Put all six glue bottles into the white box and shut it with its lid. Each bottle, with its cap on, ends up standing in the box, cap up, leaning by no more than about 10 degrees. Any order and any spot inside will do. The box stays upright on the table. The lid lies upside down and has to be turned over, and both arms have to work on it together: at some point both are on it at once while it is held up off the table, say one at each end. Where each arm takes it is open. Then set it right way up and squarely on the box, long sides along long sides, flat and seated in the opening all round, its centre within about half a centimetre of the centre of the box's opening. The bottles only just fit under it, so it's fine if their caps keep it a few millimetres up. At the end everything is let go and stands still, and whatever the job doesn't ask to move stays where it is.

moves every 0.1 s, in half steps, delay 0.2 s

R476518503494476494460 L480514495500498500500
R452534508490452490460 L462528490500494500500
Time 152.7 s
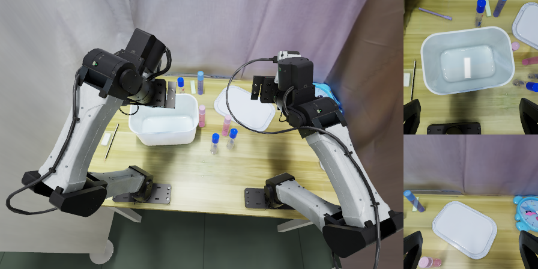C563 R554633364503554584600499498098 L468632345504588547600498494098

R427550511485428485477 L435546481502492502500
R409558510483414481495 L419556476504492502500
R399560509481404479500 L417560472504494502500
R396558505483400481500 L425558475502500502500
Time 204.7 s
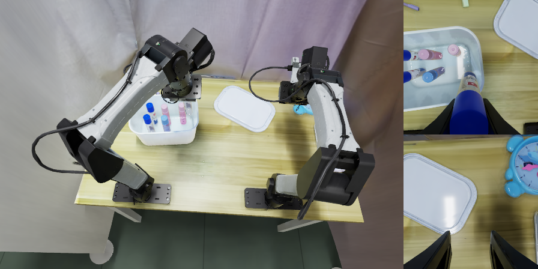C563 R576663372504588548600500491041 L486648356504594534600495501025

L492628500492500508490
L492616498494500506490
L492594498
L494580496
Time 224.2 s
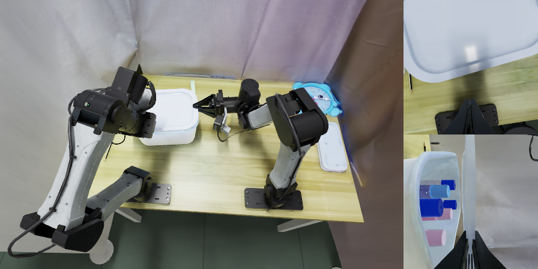C563 R494666361400500492499400503006 L460649330508592538598500481002

hold
hold
hold
hold
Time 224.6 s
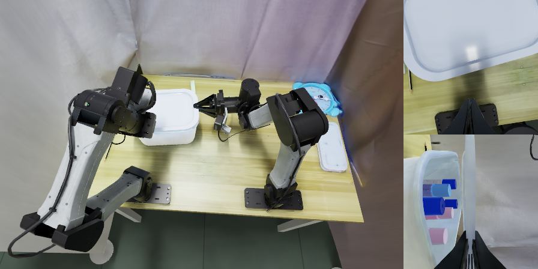C563 R494667361400501492499400503006 L460649330508592538598500481002

R504506506496500500494
R507514512490500502494
R506524510490500502494
R504532504488500499494
R500528500490500500494
R500524498492500500494
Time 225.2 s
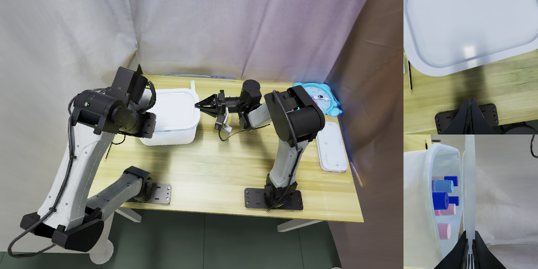C563 R495669363400500493500400503006 L460649330508592538598500481002

R500520498490500498494
R500514496492500498494
R502508496494500500494
R502506496
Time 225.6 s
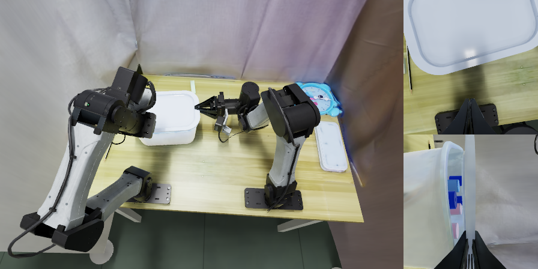C563 R495672363400500493500400505006 L460649330508592538598500481002

R500508496
R500510496492500498494
R500508496494500498494
R500506496
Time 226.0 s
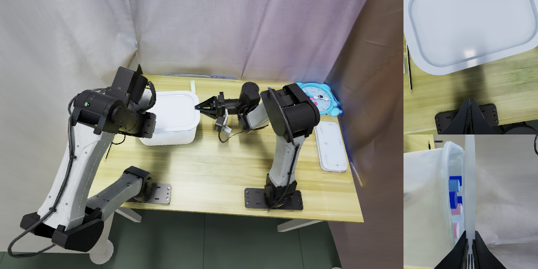C563 R495672363400500492500400505006 L460649330508592538598500481002

R500502496
R500502496
hold
hold
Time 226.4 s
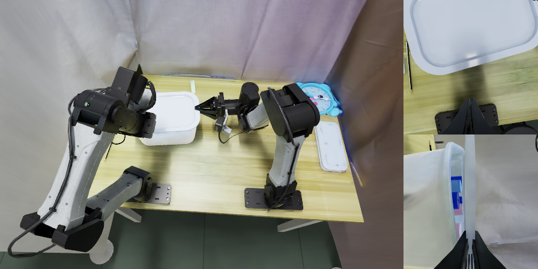C563 R495672363400500492500400506006 L460649330508592538598500481002

hold
R500500502 L487512521502492500500
R498500508 L474526543504484498500
R498500510 L453548570504474500500
R497498514 L444562586504472500500
R497498512 L448574584500476500500
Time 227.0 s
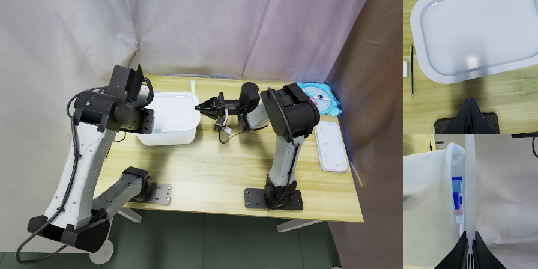C563 R495672363400500492500400506006 L456652338504590544600499491002

R497498512 L457580572496480500500
R497500512 L474576549494488500500
R497500512 L485568531494494498500
R497498512 L491546512494498498500
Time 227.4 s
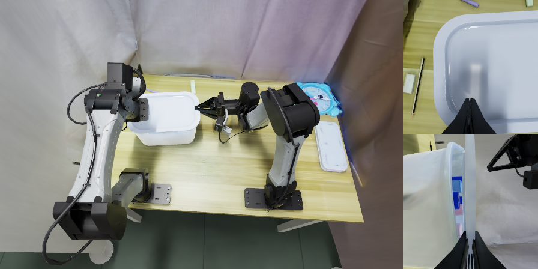C563 R495672363400500492499400506006 L449664353498589546600500505002

R497498512 L496520502
R498500510 L498508500
R500502506 L498506500
R500500504 L498506500
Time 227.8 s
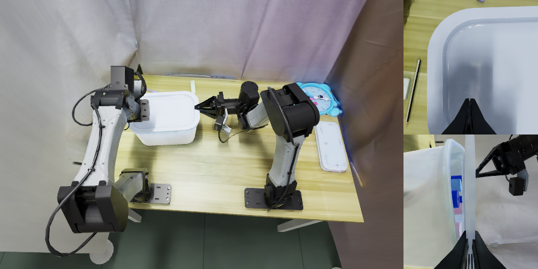C563 R495672364400500492499400506006 L448669355498589545600499506002

L498506500
L500504500
hold
hold
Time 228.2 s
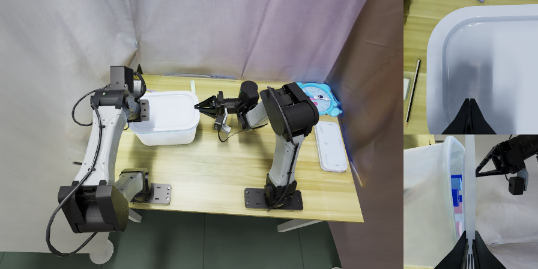C563 R495672364400500492499400506006 L448669355498590544600499506002

hold
R502502502502500500494 L500520492
R502502502504500502494 L501540484
R500502500506500502494 L501542478
R500502496506500500494 L501530482
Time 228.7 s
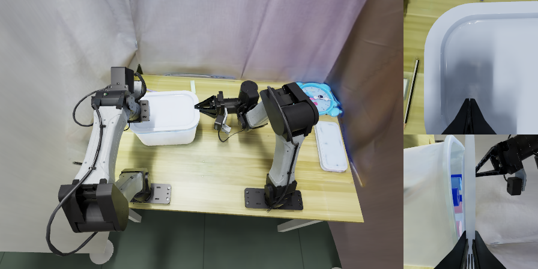C563 R495673365400500492500400505006 L448673354498590543600499506002

R500500496 L501524484
R500500496 L501522484492500502500
R500498494 L499518486492500502500
R500498494 L499518486492500502500
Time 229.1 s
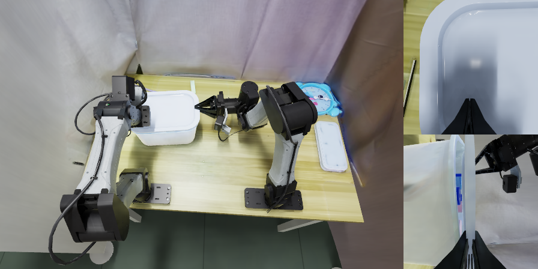C563 R495673365400500492500400502006 L448674354498587548600499506002

R500498496 L499516486492500502500
R500498496 L499516486492500502500
R500498496 L499516488492500502500
R500498496 L501514488494500500500
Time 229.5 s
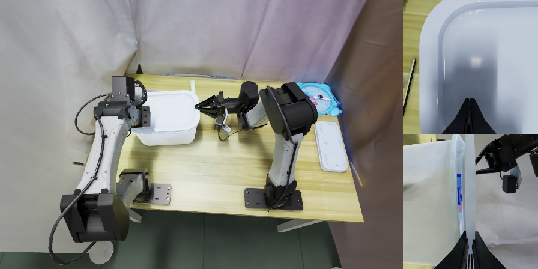C563 R495673365400500492500400501006 L448674354498588548600499506002

R500498496 L501514488494500500500
R500498496 L501514488494500500500
L499514488492500502500
L498514490492500502500
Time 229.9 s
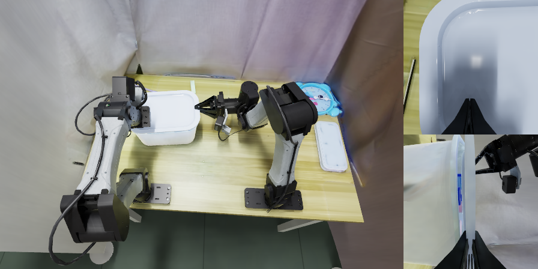C563 R495673365400500492500400501006 L448674353498588548600499506002

L498514490492500502500
R498496498498500500514 L498514490492500500500
R498496498498500500511 L500514490492500500500
R506496502498500500508 L498512490494500500500
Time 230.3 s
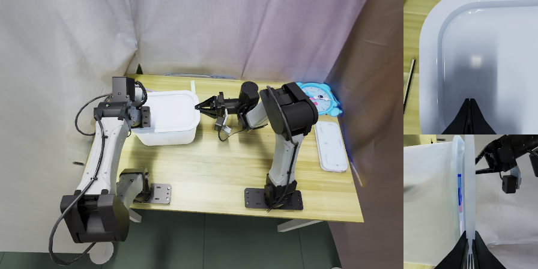C563 R495673364400500492500400501008 L448674353499588548600499505002

R514504505 L498512490494498502500
R528502507 L498512490492498502500
R545502514 L498512490492498502500
R561498521504508500500 L500512490494500500500
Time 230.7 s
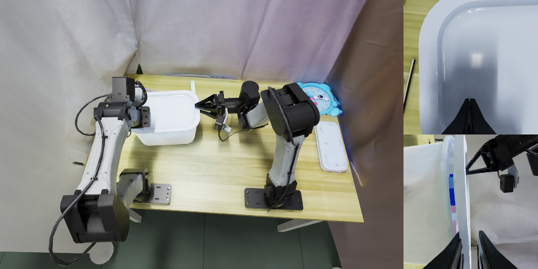C563 R496672365400500493500400503017 L448674353499588548600499505002

R567492521508514500500 L500510494
R565488517510516500540 L500510494
R559484515512514503540 L498510492494498500500
R542484510512510501532 L498486510494498502500
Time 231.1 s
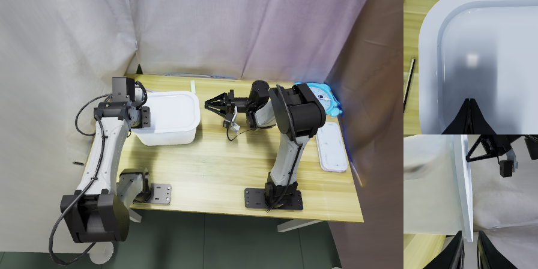C563 R507672369400501502500400508038 L448675353499588548600499505002

R526488503508506500514 L497462530
R512488499510502500506 L499412530
R508490500512500501500 L503368526
R504492500512500501500 L523358483514512501540
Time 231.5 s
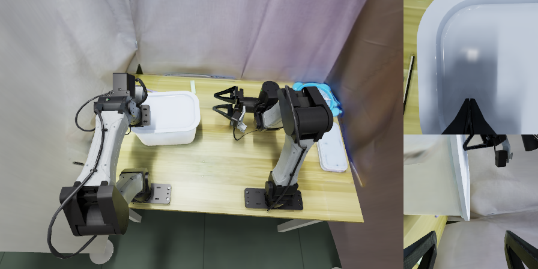C563 R512671370400500508501400507069 L448674353499593537600499505002

R504492500512500501500 L543376440514524501540
R504492500510498500500 L556410406510534500540
R504494502510498500500 L558418407512536499529
R502494502510498500500 L547434430514528499517
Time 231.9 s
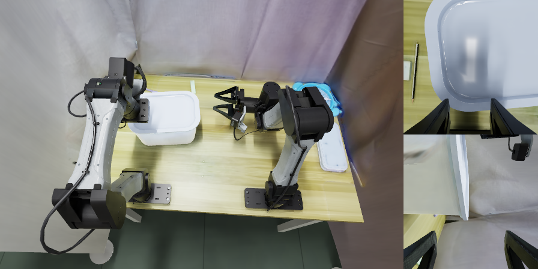C563 R512671370400500509501400507069 L454659342503594533600499495053

R500496500508498498500 L536444450512518499500
L517456479514504499500
R500494502508500500500 L506464498514496497500
R500492504508500500500 L498468508514492497500
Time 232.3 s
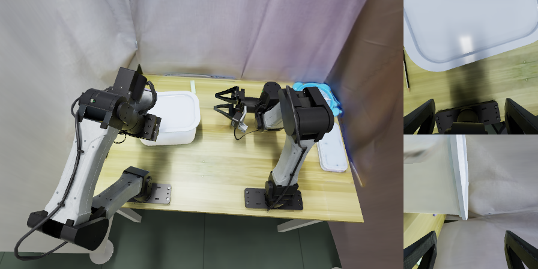C563 R513671370400500508500400506069 L461653330508594532597499477069

R500498504 L500470508514494497500
L500468508514496497500
L500470508514496497500
L500476506512498499500
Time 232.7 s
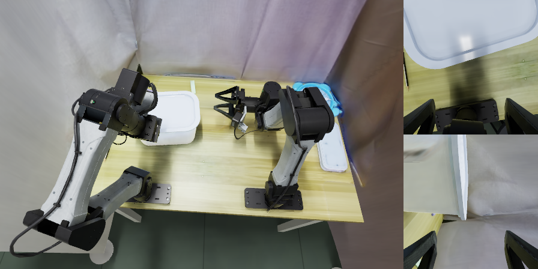C563 R513670370400500508500400503069 L461652330508594533598499480069

L500486502506500498500
L500492502
hold
hold
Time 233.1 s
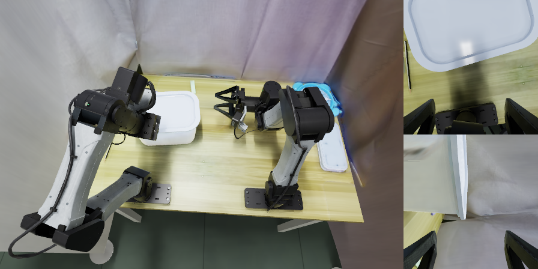C563 R513670371400500508500400502069 L461649330508592538598499481069

hold
hold
hold
hold
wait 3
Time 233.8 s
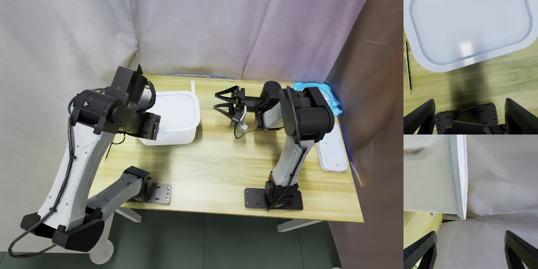C563 R513670371400500508500400502069 L461649330509592538598499480069

hold
hold
hold
hold
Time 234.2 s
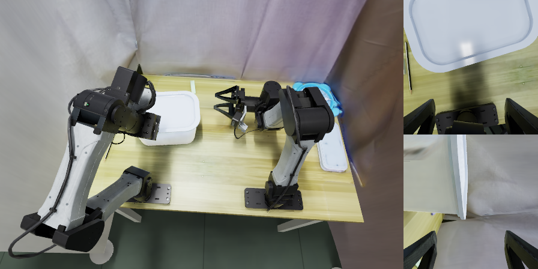C563 R513670371400500508500400502069 L460649330509592538598499480069

hold
hold
hold
hold
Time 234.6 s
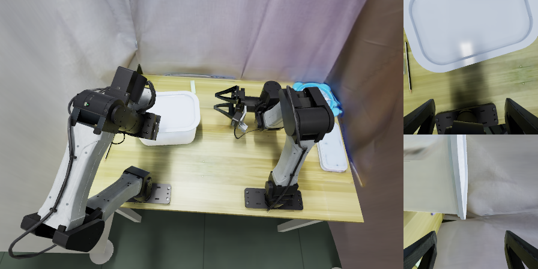C563 R513670371400500508500400502069 L460649330509592538598499480069

done
